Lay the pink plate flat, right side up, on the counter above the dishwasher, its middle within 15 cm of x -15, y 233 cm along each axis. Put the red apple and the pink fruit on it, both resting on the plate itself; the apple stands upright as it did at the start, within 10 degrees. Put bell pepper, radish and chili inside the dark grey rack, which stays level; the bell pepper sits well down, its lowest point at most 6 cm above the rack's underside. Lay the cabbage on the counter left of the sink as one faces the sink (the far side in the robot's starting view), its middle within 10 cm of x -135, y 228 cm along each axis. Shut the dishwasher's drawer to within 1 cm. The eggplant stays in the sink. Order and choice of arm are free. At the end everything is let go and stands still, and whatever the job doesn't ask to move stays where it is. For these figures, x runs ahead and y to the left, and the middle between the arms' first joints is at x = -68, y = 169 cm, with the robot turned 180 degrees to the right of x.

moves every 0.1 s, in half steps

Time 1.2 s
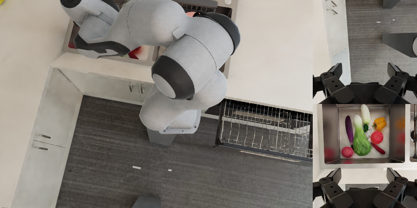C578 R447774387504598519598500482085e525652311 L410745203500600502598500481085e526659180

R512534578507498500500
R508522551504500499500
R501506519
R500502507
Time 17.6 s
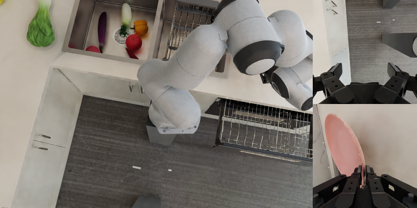C578 R619807363476567570498572431007e561671332 L410745203500600502598500481085e526659180

R615486451506506508493
R586512465503504508493
R561544475502502506493
R522566493
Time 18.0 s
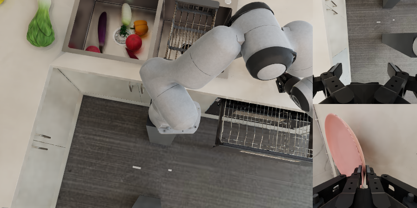C578 R634811356475564572493573432007e572681332 L410745203500600502598500481085e526659180

R511562505
R504538502
R504526502
R504510502
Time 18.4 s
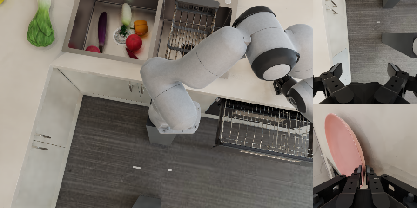C578 R635819356475564573493574433007e576687334 L410745203500600502598500481085e526659180

R504504502
R503504500
R502504499
R502504499
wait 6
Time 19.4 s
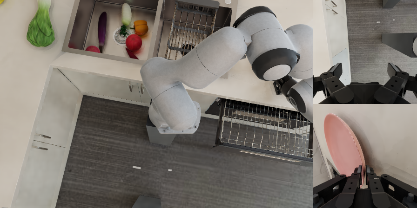C578 R635819356475564573493574433007e577687334 L410745203500600502598500481085e526659180

R500500500500500500515
R500500500500500500515
R500500500500500500514
R500498503503500500505
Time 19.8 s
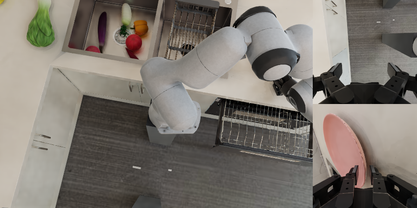C578 R635819356475564573493574433022e577687333 L410745203500600502598500481085e526659180

R503486488
R508476474
R510460460
R509450461498500501500
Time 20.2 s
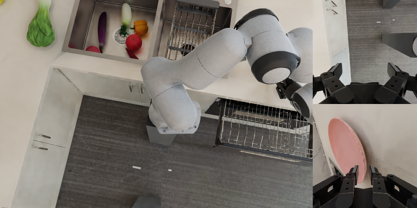C578 R637814351476564573492574433022e575684331 L410745203500600502598500481085e526659180

R476450498492498499500
R445452533486496498500
R407466576478496494508
R399474589475498493508
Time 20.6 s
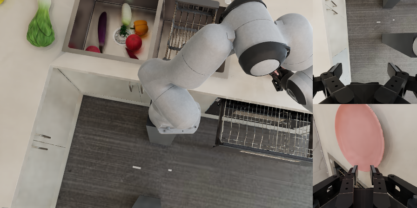C578 R626806360476572565496567425027e562672333 L410745203500600502598500481085e526659180

R393486591475498493513
R399490589475498493507
R402496589475498493513
R400500593476498495508
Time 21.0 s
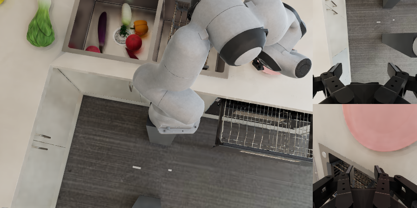C578 R605804380478583551501552415043e544662336 L410745203500600502598500481085e526659180

R400504593476498495513
R403508591478496494508
R401510588480496493514
R398510584481498491508
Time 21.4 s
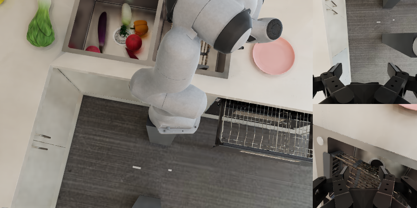C578 R584806399481591537505539408059e533660340 L410745203500600502598500481085e526659180

R394510578482500489513
R390508576482500489508
R386508568485500489514
R388510564486500488508
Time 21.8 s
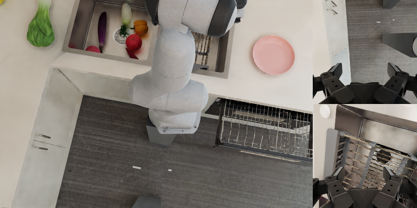C578 R560808416489596526509527404075e522661346 L410745203500600502598500481085e526659180

R383510553487500485513
R376510551488500484507
R372510539491500484507
R376510531491500484500
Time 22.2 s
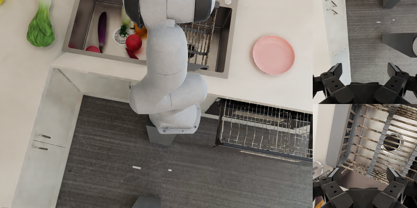C578 R533810426499598519512519403085e509663350 L410745203500600502598500481085e526659180

R377514521491500482500
R373516519493500480500
R374528511493500480500
R379536507493500480500
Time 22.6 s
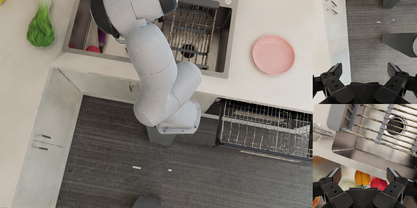C578 R505815429511598514515513402085e487668351 L410745203500600502598500481085e526659180

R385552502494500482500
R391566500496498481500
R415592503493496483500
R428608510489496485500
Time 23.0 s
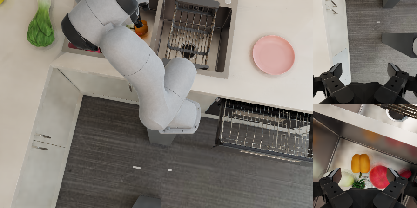C578 R483831429524597510519506402085e466683352 L410745203500600502598500481085e526659180

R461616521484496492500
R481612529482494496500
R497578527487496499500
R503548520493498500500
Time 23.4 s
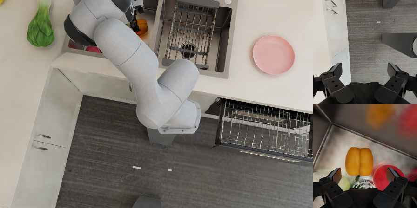C578 R479852434526596502522496403085e460701363 L410745203500600502598500481085e526659180

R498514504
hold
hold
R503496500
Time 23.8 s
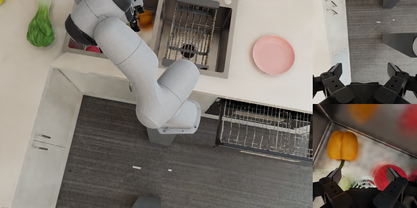C578 R479853434526597501523495403085e461703364 L410745203500600502598500481085e526659180

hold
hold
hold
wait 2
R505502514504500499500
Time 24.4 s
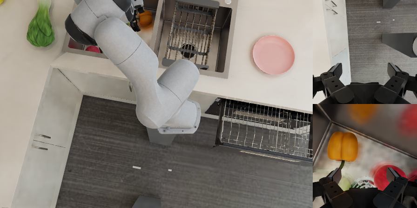C578 R479853434526596501523495403085e461703364 L410745203500600502598500481085e526659180

R511504529508502497500
R524510559514504495500
R531516576517506493500
R531542559514504495500
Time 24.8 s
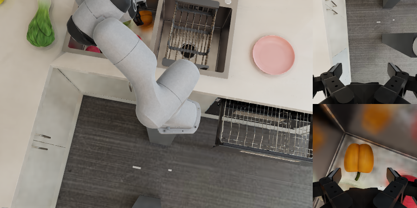C578 R484855446530595509520503402085e460709367 L410745203500600502598500481085e526659180

R528564532506502498500
R519572513
R518564514
R508546511
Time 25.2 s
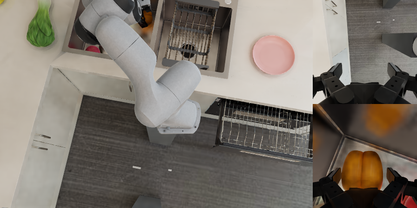C578 R489867448531595510519504402085e462720372 L410745203500600502598500481085e526659180

R506536508
R501518504501500502485
R500506503501500502485
R498502501500500500483
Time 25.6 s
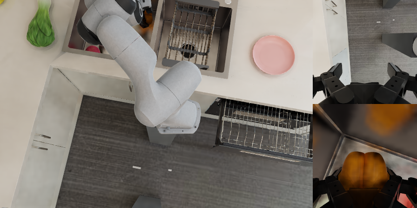C578 R490871449530595511519505402071e463724373 L410745203500600502598500481085e526659180

R498502501500500500493
R498502501500500500460
R500502503500500500460
R497490500500500500460
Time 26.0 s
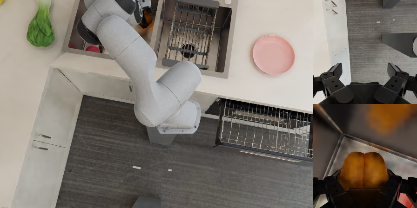C578 R490871449530595510519505402067e463723373 L410745203500600502598500481085e526659180

R493480498500500500460
R487454492
R481436487
R477422485
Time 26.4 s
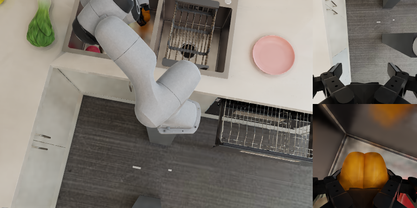C578 R486861448530595511520505402067e461715370 L410745203500600502598500481085e526659180

R475420483
R485442486
R491464492
R500490497
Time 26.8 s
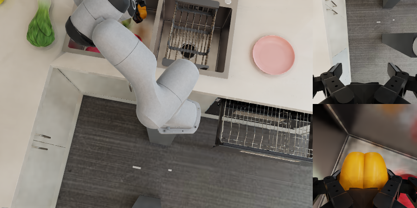C578 R483850446530595510520505402067e459706364 L410745203500600502598500481085e526659180

hold
hold
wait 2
R498486494503500498490
R498472484505498496490
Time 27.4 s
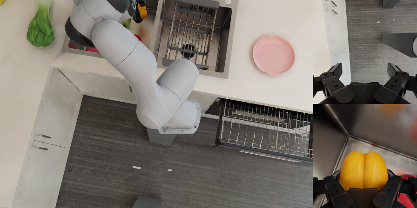C578 R483848445531594511520505402067e459703362 L410745203500600502598500481085e526659180

R500434466508496494490
R504404455511494495490
R522380452508492497490
R534376455503492498490
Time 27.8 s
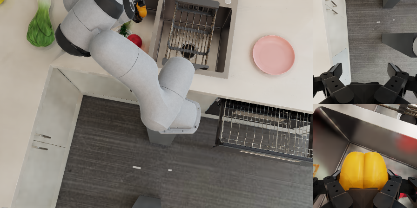C578 R485828437533593518525510404067e459688350 L410745203500600502598500481085e526659180

R572394467500490500490
R594414469497490502490
R621454469495488504490
R628478475495486504490
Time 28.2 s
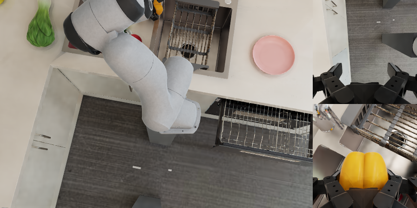C578 R506813430530594518532508406067e473672346 L410745203500600502598500481085e526659180

R631504483496486505490
R628516485496486505490
R622526495500484503490
R622532500502484503490
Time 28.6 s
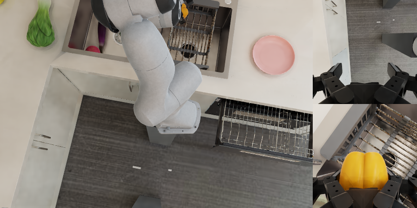C578 R533817427527595519541507409067e492671357 L410745203500600502598500481085e526659180

R588558508504488502490
R563580511504492502490
R521586512
R499572508
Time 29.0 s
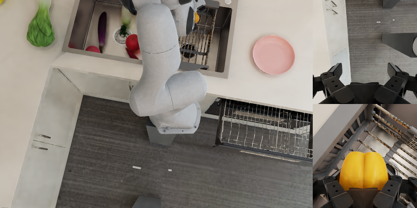C578 R544832427525594522546508411067e504680371 L410745203500600502598500481085e526659180

R494540509
R499528506
R504514505
R501506502
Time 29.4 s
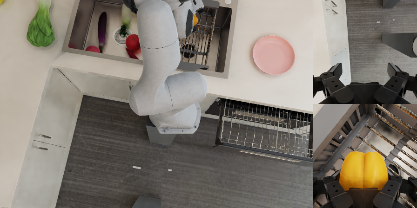C578 R544836428525594522546508411067e504685375 L410745203500600502598500481085e526659180

hold
hold
hold
R500500503500500500514
R501500502500500500512
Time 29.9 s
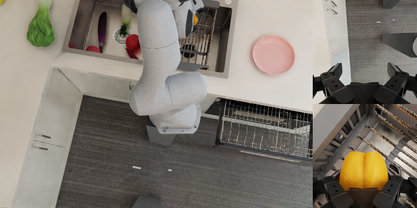C578 R544836428525594522546509412069e504685375 L410745203500600502598500481085e526659180

R500500500500500500512
R500502500500500500506
R495484496
R491468492
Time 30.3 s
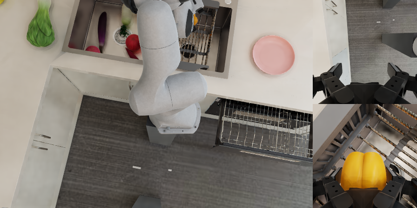C578 R544835428524594522546509412078e503683373 L410745203500600502598500481085e526659180

R477432485499498498500
R466410480496496498500
R428426496490482497500
R402456512484470495500
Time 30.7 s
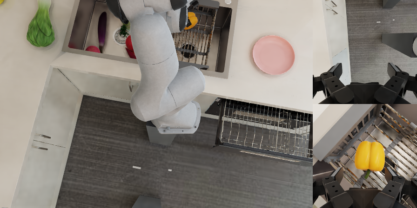C578 R532820427523595521555505416078e496671360 L410745203500600502598500481085e526659180

R384482521486462491500
R375484515490458490500
R370488501496456491493
R372492495498456491493
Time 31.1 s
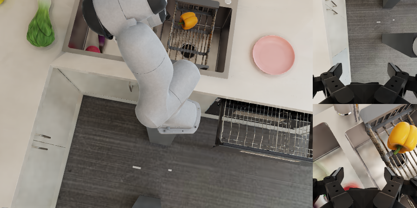C578 R504817429522595523579496439074e483671352 L410745203500600502598500481085e526659180

R375514502500456493493
R378536510498456494500
R398570533496458495500
R410590543494458499500
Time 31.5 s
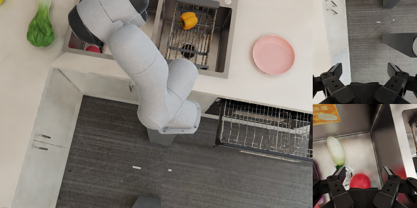C578 R479826431518595527594492468069e473678354 L410745203500600502598500481085e526659180

R429604559492462503500
R436606569490464507500
R442594570489468508500
R447586563490472510500
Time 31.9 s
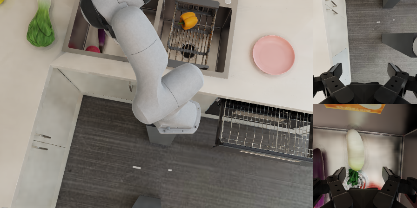C578 R466847444506597524600495494069e476695371 L410745203500600502598500481085e526659180

R466558542494480505500
R477538527495488504500
R489512508
R495502504
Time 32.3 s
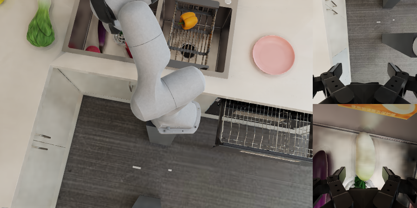C578 R462853449502598522600497502069e481702378 L410745203500600502598500481085e526659180

hold
hold
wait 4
R500514503
R499526508
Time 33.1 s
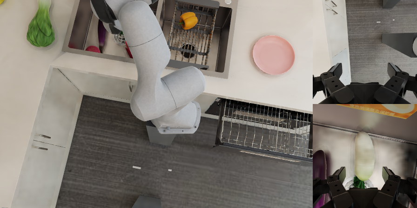C578 R463855449503598521600497502069e481704379 L410745203500600502598500481085e526659180

R499554518
R501570524
R501568524
R499554518
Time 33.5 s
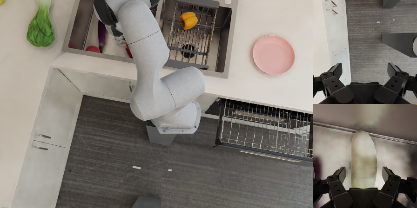C578 R463867452503598521600497502069e481715382 L410745203500600502598500481085e526659180

R498534514
R499526508
R499514506502500499483
R498504504502500499483
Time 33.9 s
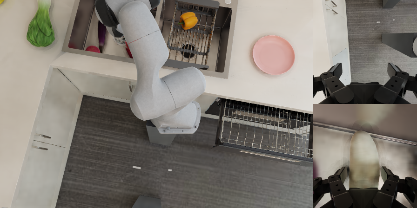C578 R463872454503598522600496502061e480720383 L410745203500600502598500481085e526659180

R498500501502500499481
R500502500500500500490
R503502500500500500460
R503500500500500500460
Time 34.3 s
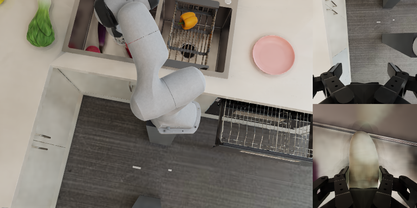C578 R463872454503598522600496502052e480720383 L410745203500600502598500481085e526659180

R500490497500500500460
R500480493
R498452487
R496434481
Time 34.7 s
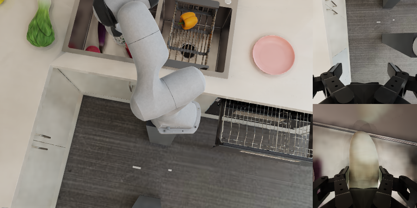C578 R462866452503598522600496502052e480714382 L410745203500600502598500481085e526659180

R498420474
R499418471
R501440477
R501462487
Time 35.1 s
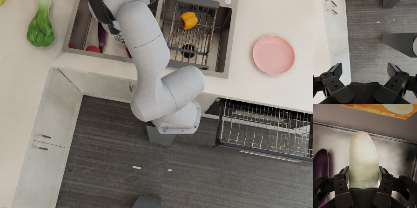C578 R462851448503598522600496502052e480700377 L410745203500600502598500481085e526659180

R502490496
hold
hold
hold
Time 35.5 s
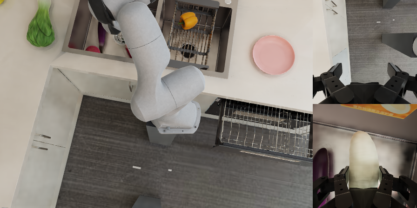C578 R462850447503598522600496502052e480699376 L410745203500600502598500481085e526659180

hold
hold
hold
R507490490
R512480479
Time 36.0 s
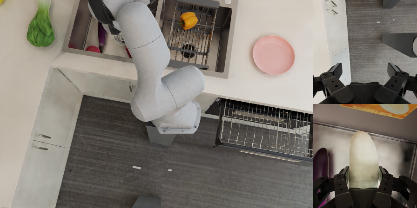C578 R463849446503598522600496502052e480697375 L410745203500600502598500481085e526659180

R531452450500502500490
R542432432
R558412420499504498490
R564408426
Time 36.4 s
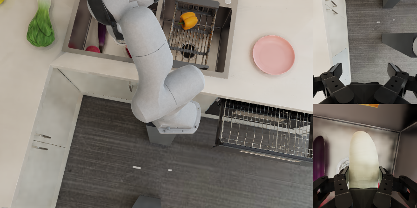C578 R472835433504598522600496500052e485682366 L410745203500600502598500481085e526659180

R575408440499504498490
R587412449496504498490
R602424460495504496490
R611434468495502496490
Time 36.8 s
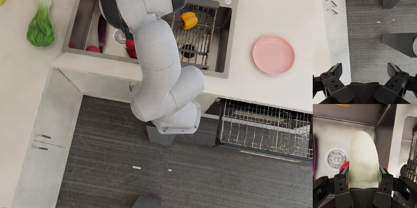C578 R491817424507598519600494497052e498666353 L410745203500600502598500481085e526659180

R619458470496502498490
R624472469494502499490
R626486469497502500490
R624490469497502500490
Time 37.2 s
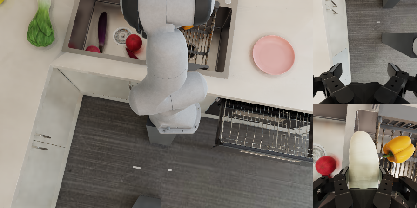C578 R518812417508598516600493494052e511660346 L410745203500600502598500481085e526659180

R619500463500502500490
R619508460502502499490
R613526452506502498490
R606544445506500495490
